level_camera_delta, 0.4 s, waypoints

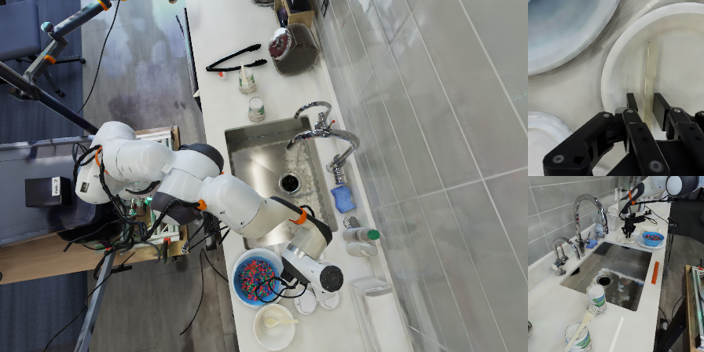R 170 1048 -110, -4 100 -1, 48 3 88, 24. Camera 1244, 0 97 25, 100 0 0

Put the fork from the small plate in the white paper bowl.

R506505502502501495499
